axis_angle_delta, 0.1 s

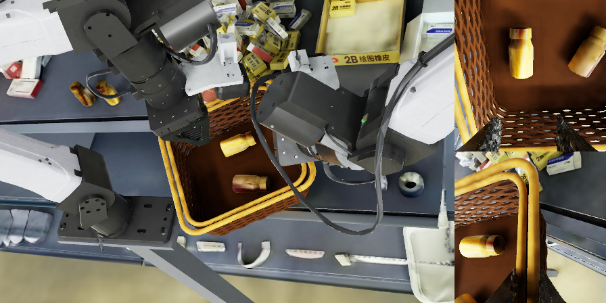R 116 30 73, 47 62 -63, 40 -79 -47, 13. L 97 144 120, -2 -3 -100, -91 -42 3, 40. Camera -255 -194 699, 44 40 -81, 17 -92 -36

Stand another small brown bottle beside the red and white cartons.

right position: 0.0 0.0 0.0; gripper: 0.0
left position: 0.9 -0.5 -0.8; rotation: 0.91 -0.33 0.25 2.4; gripper: 4.1
